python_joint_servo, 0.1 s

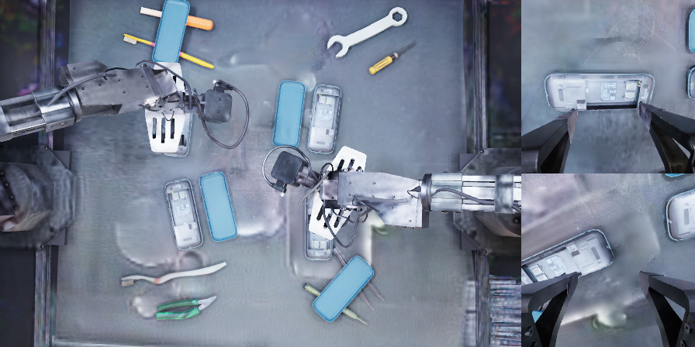R joints -3 6 28 0 56 21, 10 -131 55, 0 -1 -100, 92 -40 0, 63. L joints 26 7 27 0 58 26, 148 164 57, -1 3 -100, -100 0 1, 62. Camera -5 -17 858, 7 2 -100, 1 -100 -2
right.servo_j([-0.044, 0.102, 0.485, 0.006, 0.975, 0.370])
right.gripper.move(0.063)
left.servo_j([0.460, 0.119, 0.464, -0.002, 1.009, 0.454])
left.gripper.move(0.062)

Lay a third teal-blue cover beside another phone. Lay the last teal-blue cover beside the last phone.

right.servo_j([0.136, 0.057, 0.532, 0.005, 0.963, 0.150])
left.servo_j([0.629, 0.142, 0.384, -0.008, 1.044, 0.198])
left.gripper.move(0.063)
